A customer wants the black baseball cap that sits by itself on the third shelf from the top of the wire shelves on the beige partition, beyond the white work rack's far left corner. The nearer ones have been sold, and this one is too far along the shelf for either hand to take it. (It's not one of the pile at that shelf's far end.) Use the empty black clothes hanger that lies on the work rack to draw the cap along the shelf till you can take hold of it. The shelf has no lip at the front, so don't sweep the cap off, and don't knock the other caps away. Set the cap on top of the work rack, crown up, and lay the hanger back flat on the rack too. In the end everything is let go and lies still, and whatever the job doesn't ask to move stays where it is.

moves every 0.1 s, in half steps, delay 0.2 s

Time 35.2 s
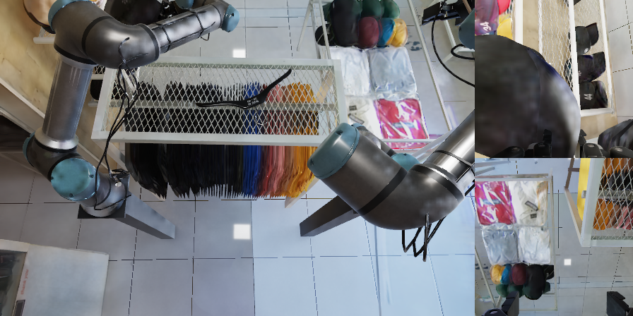C570 R638665411500589546400500500088 L423744485424562518562578496025

L512522270502506500490
L512524270502506500490
L510526270502506500490
L510526270502506500490
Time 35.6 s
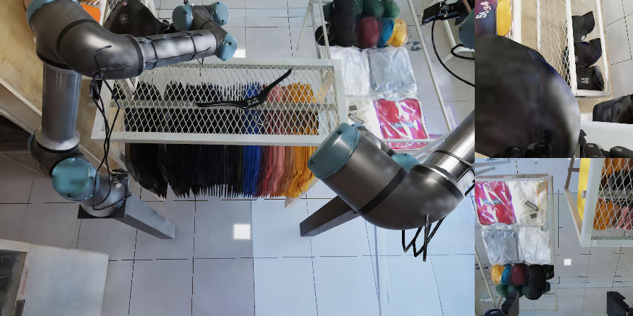C570 R638665411500589546400500500088 L425745458424562520562578495025

L510526270502506500490
L509532288
L507540306502504500490
L503556350
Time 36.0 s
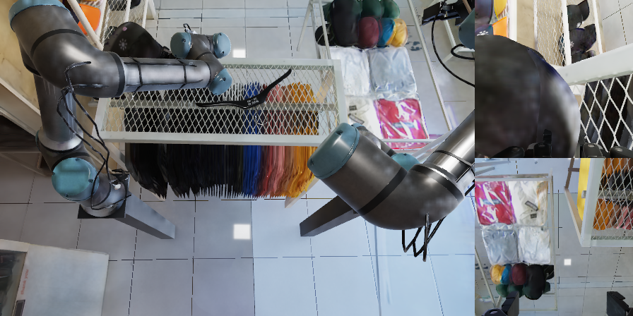C570 R638665411500589546400500500088 L427748431425562523562578494025

L500572386
L499578422
L498580449
L498570469
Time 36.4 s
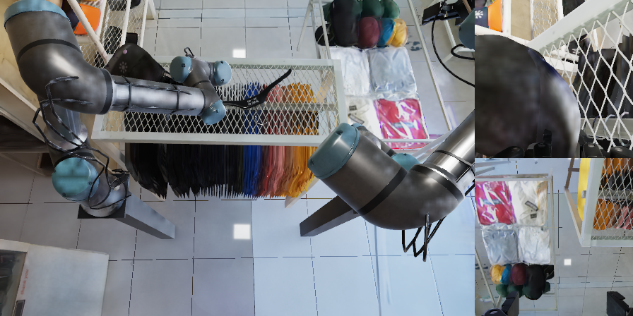C570 R638665411500589546400500500088 L428755414425562524562578494025

L497560483
L496542489
L497526495
L497516495
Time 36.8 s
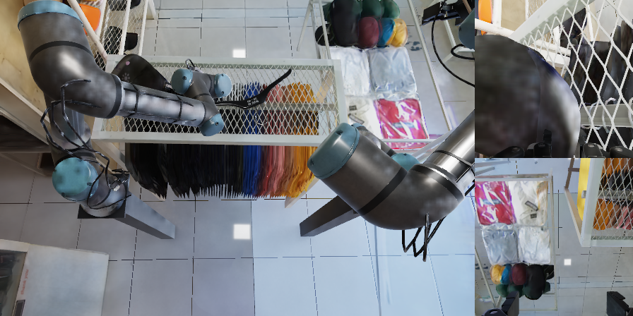C570 R638665411500589546400500500088 L428763410425562524562578494025

L496510497
L496506497
L496504497
L496504497
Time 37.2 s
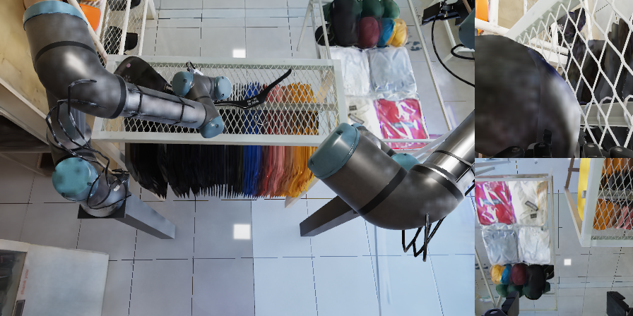C570 R638665411500589546400500500088 L428764410425562524562578494025

hold
hold
hold
hold
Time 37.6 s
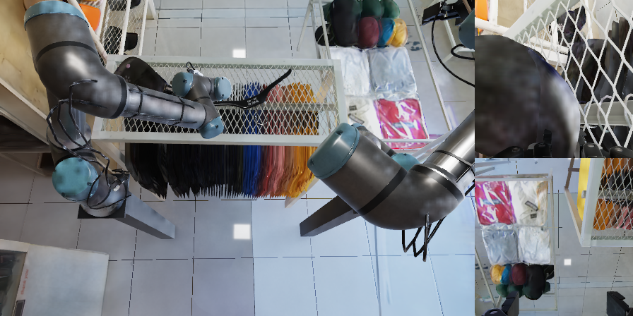C570 R638665411500589546400500500088 L427765410425561524562578494025

L500498502500500498514
L500496502500500498511
L502494500500500498511
L504490501500500500511
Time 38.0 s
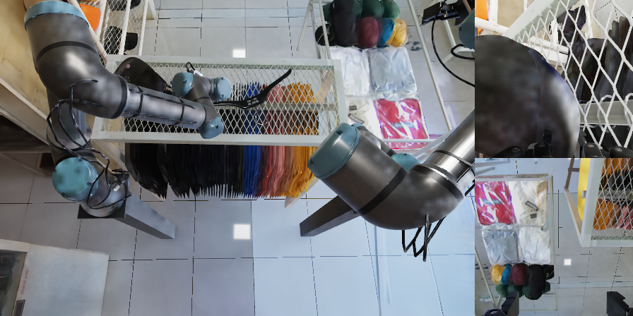C570 R638665411500589546400500500088 L427765410425561524562578494025

L522476494500500500511
L539462487
L558444483
L569432479
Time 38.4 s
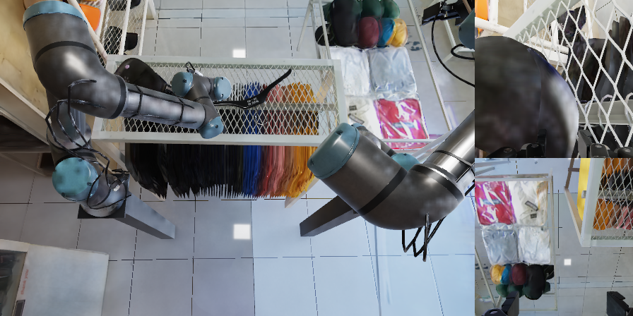C570 R638665411500589546400500500088 L428763409425561524562578494036

L578406476
L585384474
L582372475
L578370474
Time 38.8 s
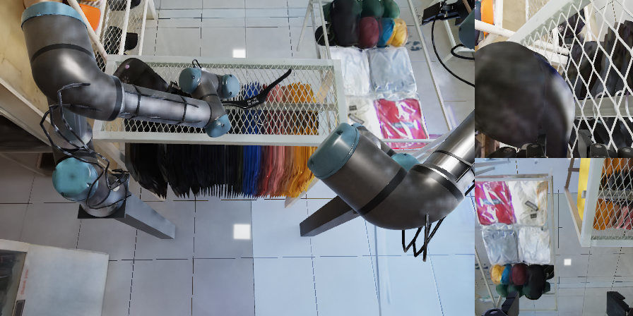C570 R638665411500589546400500500088 L437755407425561524562578494036

L563390480
L548412485
L531440490
L520462494
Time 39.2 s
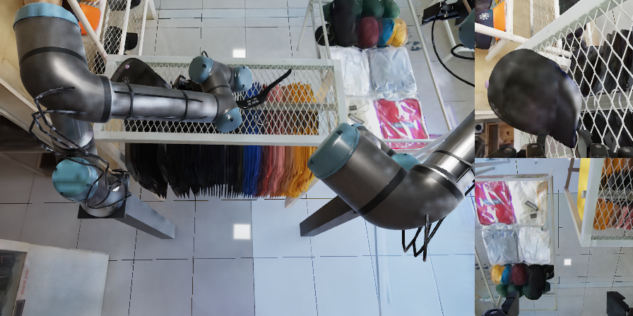C570 R638665411500589546400500500088 L445741404425561524562578494036

L511478496
L506488499
L504494501
L502496500
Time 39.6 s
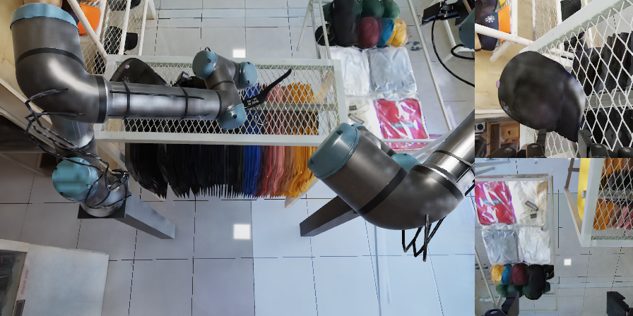C570 R638665411500589546400500500088 L447737403425561524562578494036

hold
hold
hold
hold
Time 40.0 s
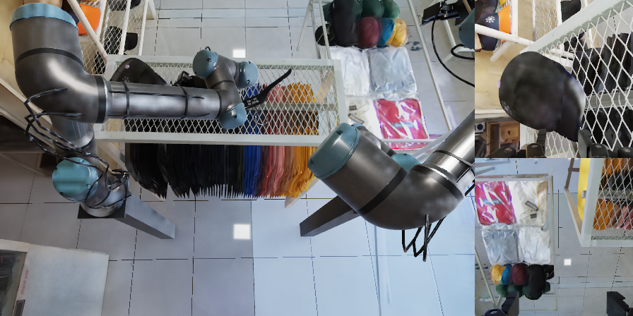C570 R638665411500589546400500500088 L448736403425561524562578494036

hold
hold
hold
hold
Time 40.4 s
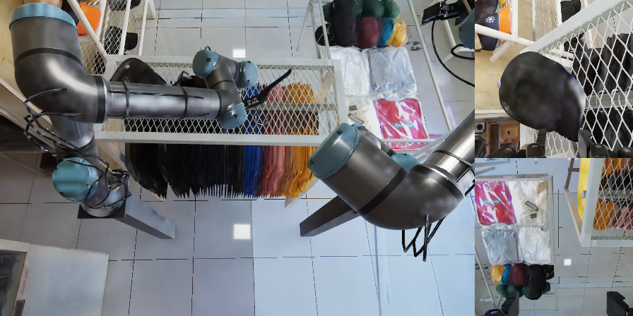C570 R638665411500589546400500500088 L448736403425562524562578494036

hold
hold
hold
hold
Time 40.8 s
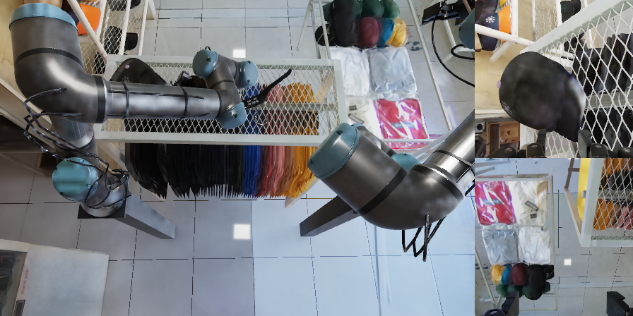C570 R638665411500589546400500500088 L448736403425562524562578494036

hold
hold
hold
hold
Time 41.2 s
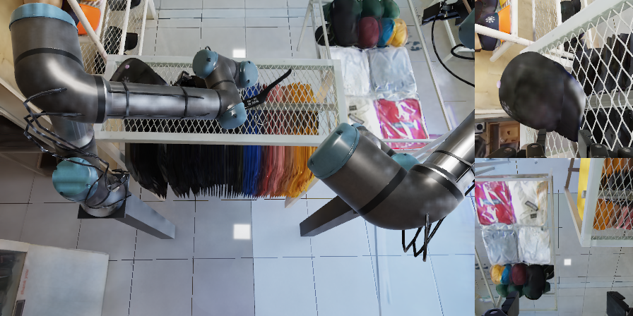C570 R638665411500589546400500500088 L448736403425562524562578494036

done
